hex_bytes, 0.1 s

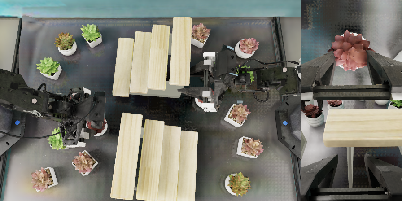R 102 686 262, -92 38 8, 9 -1 100, 37. L -144 754 162, 41 91 -1, -3 0 -100, 41. Camera 811, 2 96 29, 100 -2 0

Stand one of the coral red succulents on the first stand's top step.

8008008008008008007B6800800800800800800FFF
